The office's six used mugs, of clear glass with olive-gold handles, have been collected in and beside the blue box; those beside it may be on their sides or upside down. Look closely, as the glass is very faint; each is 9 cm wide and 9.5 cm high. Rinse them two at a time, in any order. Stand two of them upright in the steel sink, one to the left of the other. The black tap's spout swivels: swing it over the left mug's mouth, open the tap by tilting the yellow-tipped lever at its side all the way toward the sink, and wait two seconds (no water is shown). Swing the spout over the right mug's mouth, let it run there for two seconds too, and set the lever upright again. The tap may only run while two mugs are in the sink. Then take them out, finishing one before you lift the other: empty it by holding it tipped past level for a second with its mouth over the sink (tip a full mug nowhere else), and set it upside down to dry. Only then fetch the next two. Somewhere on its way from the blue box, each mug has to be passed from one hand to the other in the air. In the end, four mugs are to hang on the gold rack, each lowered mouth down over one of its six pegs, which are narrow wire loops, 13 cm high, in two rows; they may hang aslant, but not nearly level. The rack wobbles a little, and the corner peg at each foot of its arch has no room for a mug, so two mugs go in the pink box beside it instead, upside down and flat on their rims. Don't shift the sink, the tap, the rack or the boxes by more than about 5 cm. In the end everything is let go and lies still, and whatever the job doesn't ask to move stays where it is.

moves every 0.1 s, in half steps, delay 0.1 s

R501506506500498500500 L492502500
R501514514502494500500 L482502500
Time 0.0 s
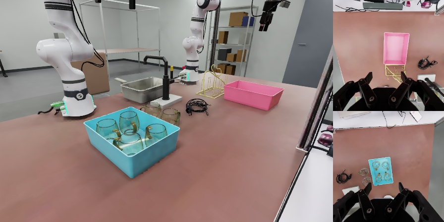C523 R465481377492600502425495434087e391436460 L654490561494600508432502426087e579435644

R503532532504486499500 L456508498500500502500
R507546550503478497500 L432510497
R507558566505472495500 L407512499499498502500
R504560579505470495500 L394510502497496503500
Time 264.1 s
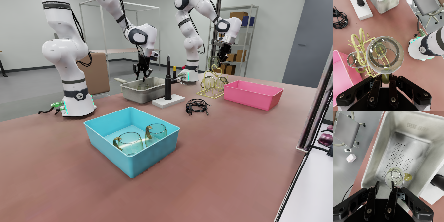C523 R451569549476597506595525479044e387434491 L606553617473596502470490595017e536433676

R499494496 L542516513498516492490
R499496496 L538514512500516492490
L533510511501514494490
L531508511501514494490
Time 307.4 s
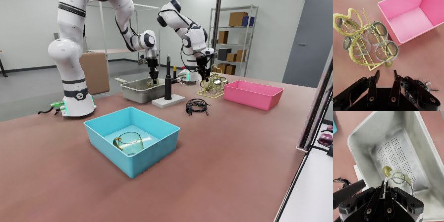C523 R477577561511597477456526586009e411444497 L568569556528596507531498405046e501455649

R508534515
R508532515
R506532515
R506530515
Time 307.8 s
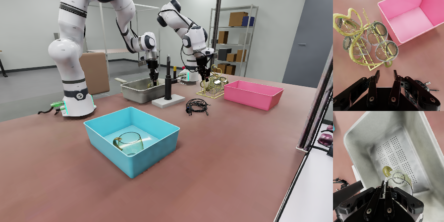C523 R477580561511597477456526586009e413445498 L568569556528596507531498405046e501455649

R508526515
R507522513
R507518513
R508516515
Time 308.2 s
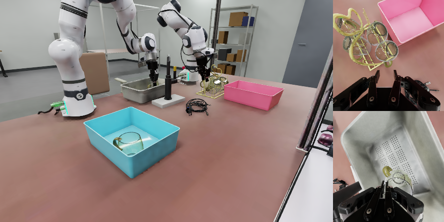C523 R476581561511597477456525586009e414445498 L568569556528596507531498405046e501455649

R508516515
R508516515
R507516513499500502535
R504512509499500502535
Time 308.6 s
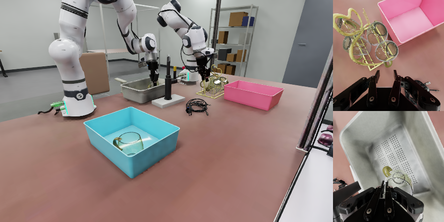C523 R477582562511597477456525586009e414446499 L568569556528596507531498405046e501455649

R503508503498500500535
R500502498498500500525
R496502493498500500512
R494500491
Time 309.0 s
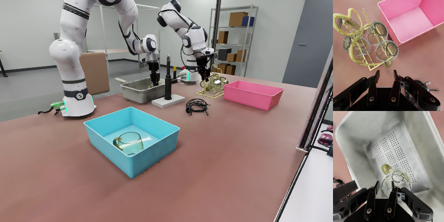C523 R478584563511597478456525586044e416447500 L568570556528596507531498405046e501455649

R494500493
R495500495
R495500495
R495500497
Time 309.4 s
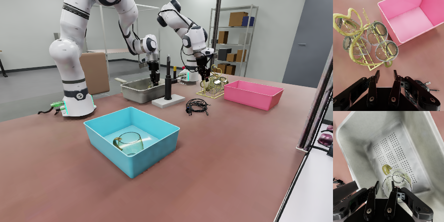C523 R478584563511597477456525586044e416447500 L568570556528596507531498405046e501455649

R495500497
R495500497
R497500497
hold
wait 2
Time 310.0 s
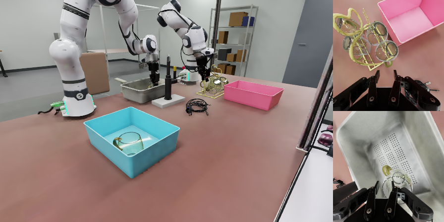C523 R477584563510597477455525586044e416447500 L568570556528596507531498405046e501455649

hold
hold
hold
hold
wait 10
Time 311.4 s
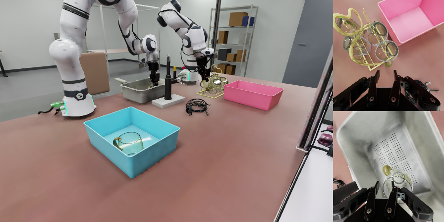C523 R477583562511597477456525586044e415447499 L568570556528596507531498405046e501455649

hold
R499490502
R497482505
R496456509
R493434512498502500500
R488418494499512502500
R483408481499522504500
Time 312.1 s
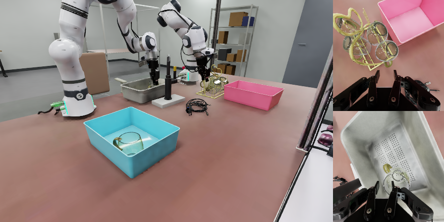C523 R478578564513597478456526586044e413445498 L568570556528596507531498405046e501455649

R483424455499536506500
R482446430499544506500
R480474414499552506500
R478492407501554506500
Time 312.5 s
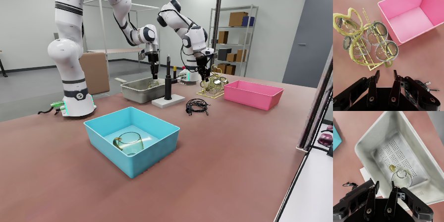C523 R477567557509596475472526592044e405440495 L568570556528596507531498405046e501455649

R478500405501556506500
R480500406501556504500
R481496410503556503500
R482494414503556503500
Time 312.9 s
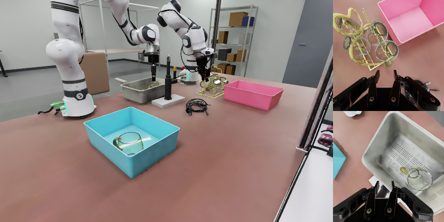C523 R476568542501596473498527596044e401438492 L568570556528596507531498405046e501455649

R482492416505556503500
R482492416505554503500
R482494416504554501500
R483494418504556501500
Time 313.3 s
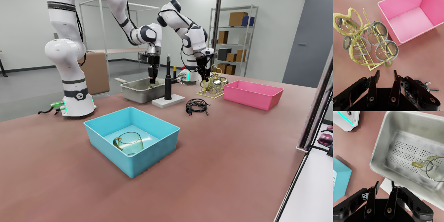C523 R474568525493596474528527592044e396436489 L568570556528596507531498405046e501455649

R483494420504556501500
R486494423506556501500
R486494423506554501500
R489494425506554501500
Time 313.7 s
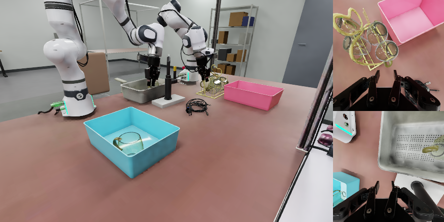C523 R473568512487596475550528582044e393435487 L568570556528596507531498405046e501455649

R489494425506554501500
R489496427508556500500
R489496427508556500500
R491496426508556498500
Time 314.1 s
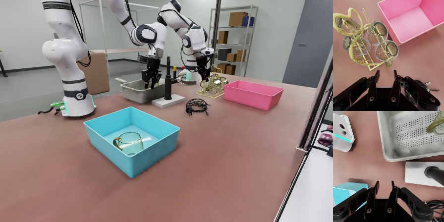C523 R472568497481596480571527565044e391434484 L568570556528596507531498405046e501455649

R493494428506556499500
R493494428506554499500
R496494429508554498500
R496494429508554498500
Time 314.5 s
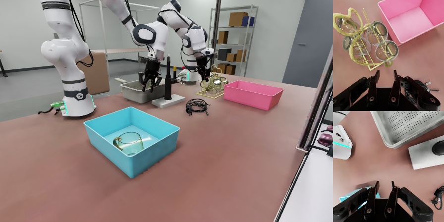C523 R470569482477596485587527542044e389433481 L568570556528596507531498405046e501455649

R496496429508556498500
R498496429508556498500
R498496429508556498500
R500496428508556498500
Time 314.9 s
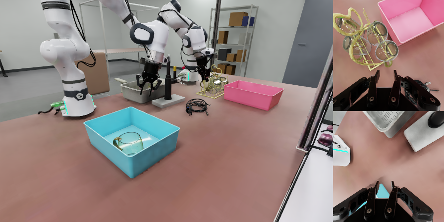C523 R469569466475596493596526513044e389433478 L568570556528596507531498405046e501455649

R502496430508556498500
R504498429508556498500
R508498428508554498500
R514498427507554496500
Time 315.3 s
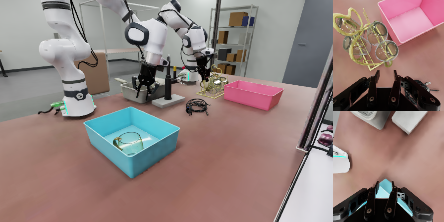C523 R466569454474597499596525489044e389433476 L568570556528596507531498405046e501455649

R518500426507556496500
R521502423508556498500
R523504421508556498500
R525508420508556500500
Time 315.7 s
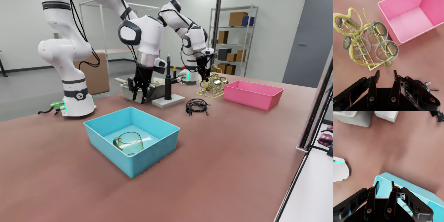C523 R464568441477597505590523463044e388433473 L568570556528596507531498405046e501455649

R526510418510556500500
R528512417510556500500
R528512416510554500500
R527512414508554500500
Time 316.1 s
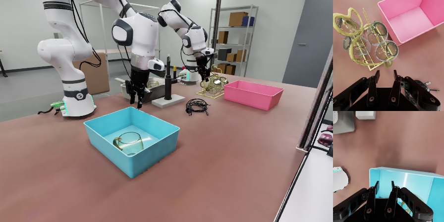C523 R463568427481598512576522439044e390434468 L568570556528596507531498405046e501455649

R527512412508554500500
R527512412508556500500
R526512410508556498500
R526512410508554498500
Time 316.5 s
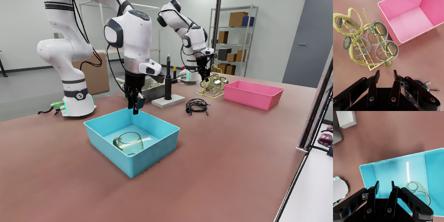C523 R463568413486598516556521420044e393436463 L568570556528596507531498405046e501455649

R526512410508552498500
R526512418508548498500
R528512434508540500500
R528512444508532500500
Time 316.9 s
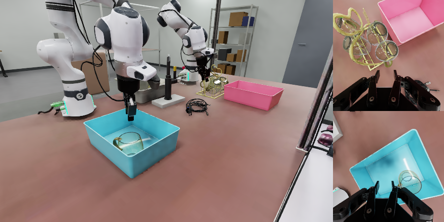C523 R462568399492598519531521407044e396438457 L568570556528596507531498405046e501455649

R528510454510528500500
R528508463510524498500
R525508467510520498500
R524508472508516498500
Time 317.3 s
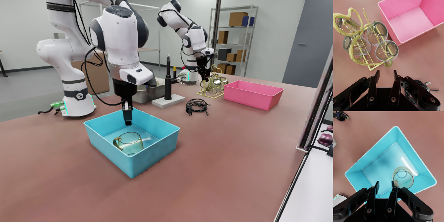C523 R462569393495598520519521404044e398439454 L568570556528596507531498405046e501455649

R523508476508512500500
R524508478508512500500
R526508480508512498500
R526508478508512498500
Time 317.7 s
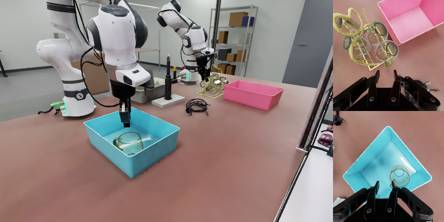C523 R462569390496598520514521403044e398440453 L568570556528596507531498405046e501455649

R525508482508510498500
R524508486508506498500
R524508490508504498500
R525508494508504498500
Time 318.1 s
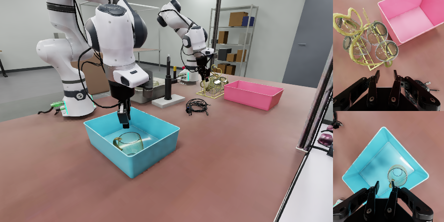C523 R462569388497598521511521403044e399440452 L568570556528596507531498405046e501455649

R525508494508502498500
R523508495508502498500
R521508493506500501500
R517506492
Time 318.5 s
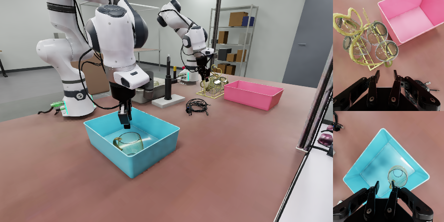C523 R464569388498597523508523403044e400441451 L568570556528596507531498405046e501455649

R511502495
R506500499
R500496502
R497494503
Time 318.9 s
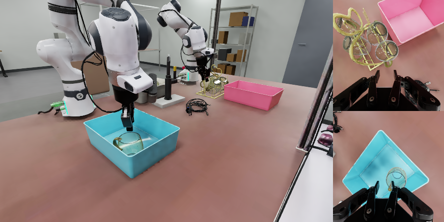C523 R466570387497597524508524403044e402443449 L568570556528596507531498405046e501455649

R497494503
R497496503
R497496505
R497496505
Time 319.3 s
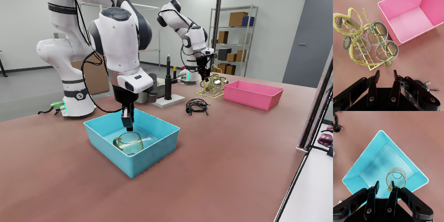C523 R466570387497597524509524403044e402443449 L568570556528596507531498405046e501455649

R497496505
R497496505
R497496505
R497496505
R497496505
R497498505
R497500505
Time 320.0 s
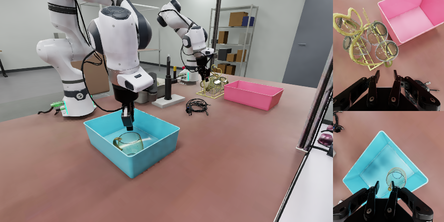C523 R466569387497597524510524403044e402442450 L568570556528596507531498405046e501455649

R497502503
hold
hold
hold
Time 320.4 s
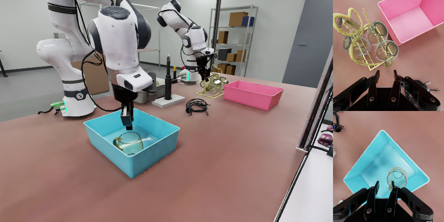C523 R465570388497597524510524404044e402442450 L568570556528596507531498405046e501455649

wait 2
R501506498
R499512496
R497528497
R497544497
R498554500
R500562502
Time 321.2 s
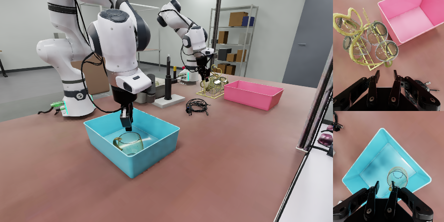C523 R464572388497597524509524403044e402442450 L568570556528596507531498405046e501455649

R502562501
R506558501
R508552498
R508546498
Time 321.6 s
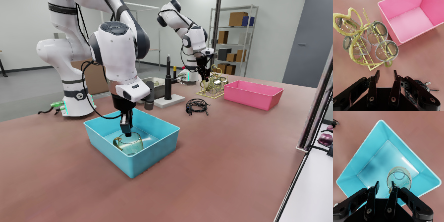C523 R463579390497597524509524403044e403443449 L568570556528596507531498405046e501455649

R507538496
R507532494
R509526494
R508522492
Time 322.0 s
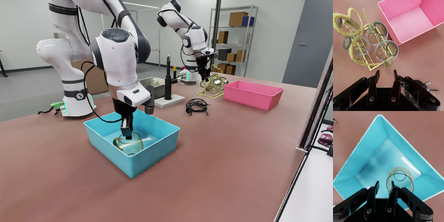C523 R463581391497597524509524403044e405444448 L568570556528596507531498405046e501455649

R508520492
R508518492
R508518492
R506516492
